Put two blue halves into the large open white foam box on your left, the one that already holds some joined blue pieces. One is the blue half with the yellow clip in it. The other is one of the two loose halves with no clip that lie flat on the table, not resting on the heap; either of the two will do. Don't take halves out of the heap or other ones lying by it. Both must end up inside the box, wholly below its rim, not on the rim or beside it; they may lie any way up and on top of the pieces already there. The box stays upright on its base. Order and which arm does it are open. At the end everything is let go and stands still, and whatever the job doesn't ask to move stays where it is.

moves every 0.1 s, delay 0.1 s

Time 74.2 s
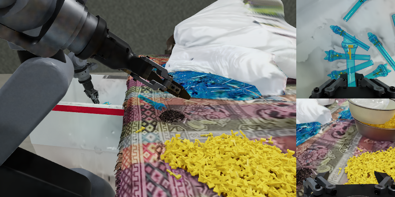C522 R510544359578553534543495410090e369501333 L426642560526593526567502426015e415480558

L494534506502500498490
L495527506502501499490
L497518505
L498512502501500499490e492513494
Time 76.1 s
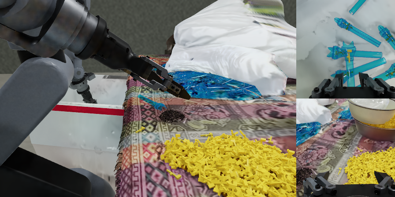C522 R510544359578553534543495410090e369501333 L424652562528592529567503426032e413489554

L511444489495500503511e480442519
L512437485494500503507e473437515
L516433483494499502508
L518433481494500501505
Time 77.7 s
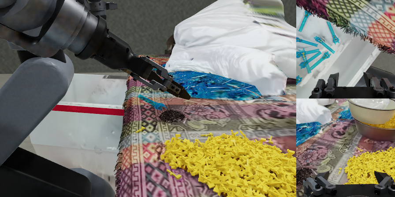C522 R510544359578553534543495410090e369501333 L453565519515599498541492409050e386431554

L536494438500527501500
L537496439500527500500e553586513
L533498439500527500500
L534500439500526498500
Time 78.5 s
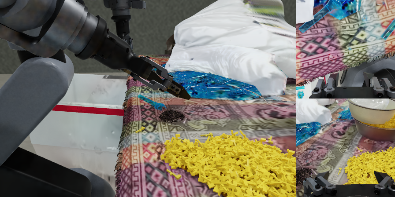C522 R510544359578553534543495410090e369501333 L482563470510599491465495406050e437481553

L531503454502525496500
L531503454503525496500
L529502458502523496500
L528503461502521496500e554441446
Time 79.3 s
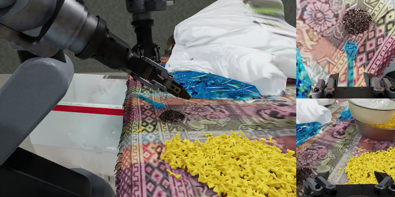C522 R510544359578553534543495410090e369501333 L505565432512598484418501443050e488447521

L507501492500505499500e507483483
L505500502
L500500503
hold
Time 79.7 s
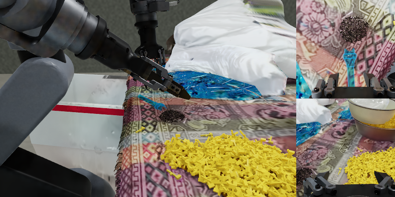C522 R510544359578553534543495410090e369501333 L507565428512598483414502448050e491442515

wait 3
L505505494500499500500
L509511487
L511520482500498501500e514500469
L512525482e514500465
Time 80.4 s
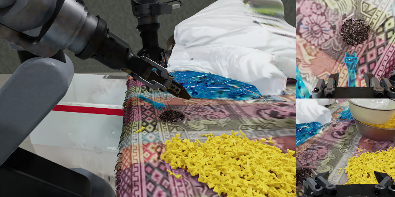C522 R510544359578553534543495410090e369501333 L509568425512598483415501447050e492444511

L511524491
L506522495
L501517497500499500500
L500512499e503500489
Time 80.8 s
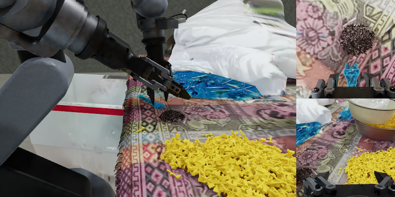C522 R510544359578553534543495410090e369501333 L513577421512598484416502446050e496445502

L500506500500500500460e502496491
L501502501501500500460
L501500500500500500460
L500500499500500500467
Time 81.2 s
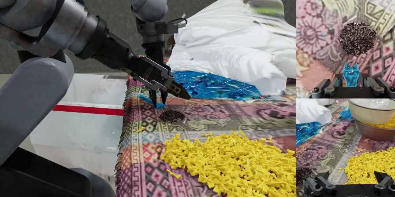C522 R510544359578553534543495410090e369501333 L513579421512598484416502446033e497445500

L500500500500500500467
L500500500500500500467
L500493500
L500485500
L499476502
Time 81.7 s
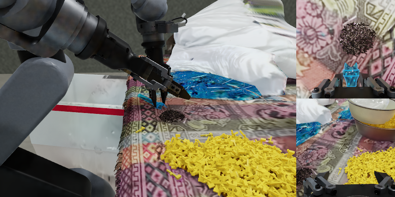C522 R510544359578553534543495410090e369501333 L512578422512598484416501446033e497444500

L498471504
L496473506e493472505
L496477507e493472503
L497488506
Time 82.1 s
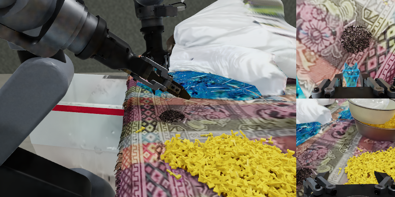C522 R510544359578553534543495410090e369501333 L511567423512598484416501446033e494436503

L499497502
hold
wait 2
L495500508500496501490
L491499516500491501490
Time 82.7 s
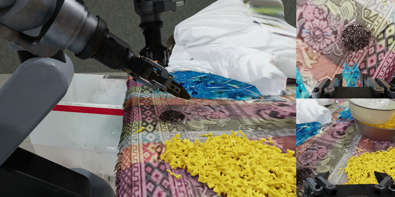C522 R510544359578553534543495410090e369501333 L511565425512598484417501445033e493432504

L486498527501486502490
L481498533501483503490
L477498542501479503490
L473498547500475504490
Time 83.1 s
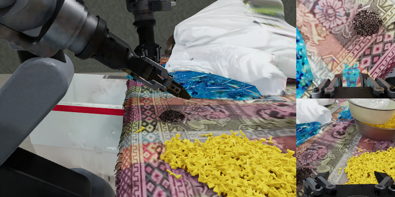C522 R510544359578553534543495410090e369501333 L504565437513598488431500427033e489431513

L470498549499474504490
L471498550499474504490
L470498549499475504490e456513556
L471498549499474503490e447519559
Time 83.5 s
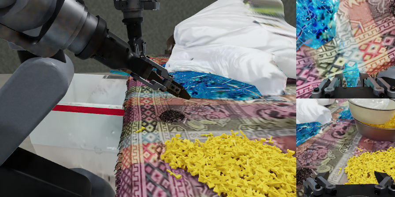C522 R510544359578553534543495410090e369501333 L492564458512599491464496407033e476431531

L468499546497473503490
L469499547497474503490
L471498547498474503490
L473499546498474502490e406526539
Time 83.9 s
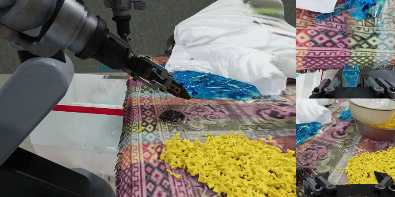C522 R510544359578553534543495410090e369501333 L479564479511599493502493400032e449437552

L475499541497477501490e402533530
L477500535497479500490
L483500529498482500490
L485500524498485500490
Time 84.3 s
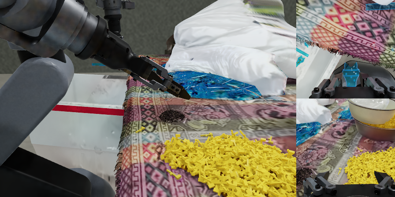C522 R510544359578553534543495410090e369501333 L468564495512599494534490406032e412448561

L488500523499487499490
L487500523498487499490
L484501530498483499490
L482502538499478498490e427516467
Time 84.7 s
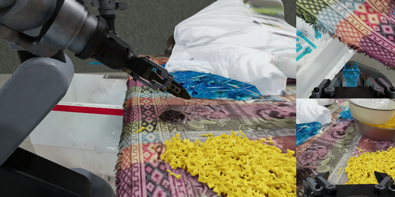C522 R510544359578553534543495410090e369501333 L461564505514599494552488415032e384460556

L477508547500474498490e434502463
L473512556501473499490
L473523559501474500490
L475532559502476500490
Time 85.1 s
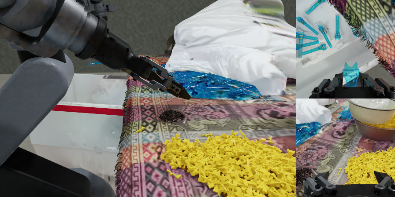C522 R510544359578553534543495410090e369501333 L451568523518598499578486439032e359464542

L478544553503481502490e501489503
L482552547503486504490e520487520
L485559541503493506490
L490563536504496506490
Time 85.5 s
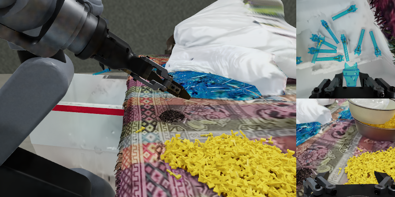C522 R510544359578553534543495410090e369501333 L444586542515599507590489459032e360462543

L493566531504499506490e567495540
L493567528504500505490e582494540
L489567528505500505490
L489571528505500505490e493574480
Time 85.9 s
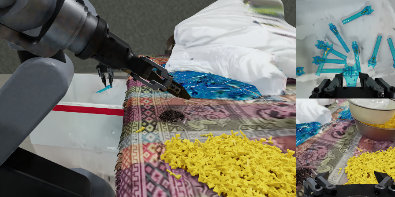C522 R510544359578553534543495410090e369501333 L442611553510599511592496461032e381466554

L494573521504499503490e476592463
L499567512502497500490
L499553513
L496547511502499500490e498551465
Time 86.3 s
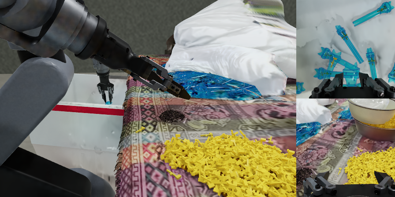C522 R510544359578553534543495410090e369501333 L439638560507598517592501460031e378493544

L496538508e498544466
L497531506501498500490
L499520507
L499514503e500519481
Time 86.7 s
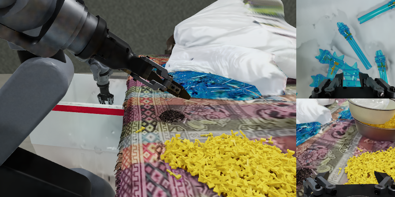C522 R510544359578553534543495410090e369501333 L438652563506598519592501461031e378508533

L499507501500500500521e497514484
L500503500500498500521
L499500503501499500518
L500500501500500500505
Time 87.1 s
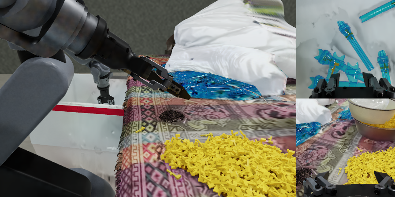C522 R510544359578553534543495410090e369501333 L437655564506598519592502461049e378513529

hold
hold
hold
hold
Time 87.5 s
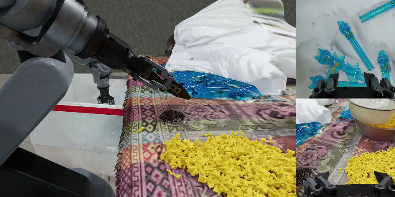C522 R510544359578553534543495410090e369501333 L437655563506598519592502461051e378512529

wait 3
L500490499
L501480499
L502466497e477493491
L503458495e472491489
L505448493
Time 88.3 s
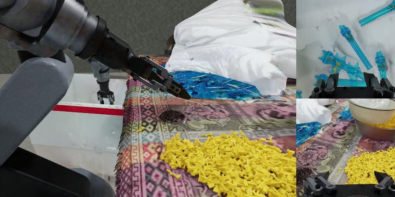C522 R510544359578553534543495410090e369501333 L437645563505598519592503461051e373509529

L505440493
L506441492
L505446491
L504455492
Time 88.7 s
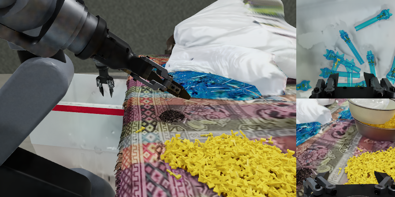C522 R510544359578553534543495410090e369501333 L438623561505598519592502462051e364500530

L503461494
L502469494
L502475495e495483507
L501487497e498488506
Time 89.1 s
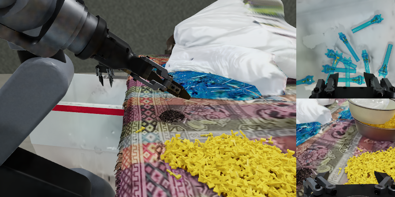C522 R510544359578553534543495410090e369501333 L440608558506598519592502461051e359493531

L500495499
L498500499
hold
hold
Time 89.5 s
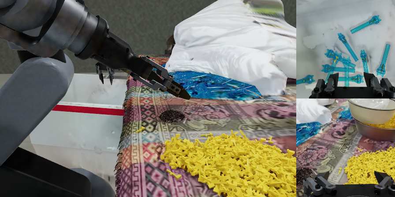C522 R510544359578553534543495410090e369501333 L440606558506598519592502461051e359491532

hold
hold
hold
hold
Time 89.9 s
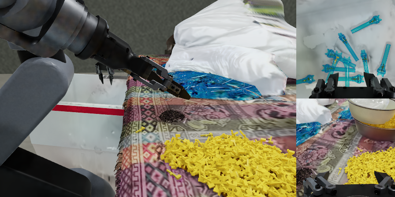C522 R510544359578553534543495410090e369501333 L440606558506598519592502461051e359490532

hold
hold
hold
hold
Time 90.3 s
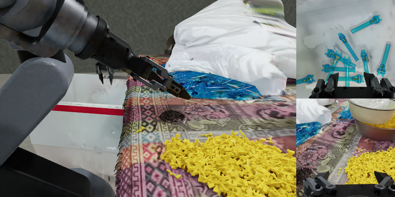C522 R510544359578553534543495410090e369501333 L440606558506598519592502461051e359490532

hold
hold
hold
hold
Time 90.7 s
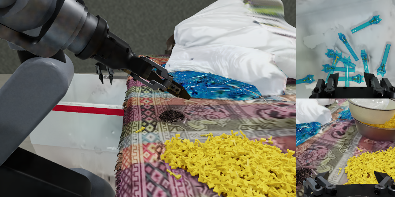C522 R510544359578553534543495410090e369501333 L440606558506598519592502461051e359490532

done
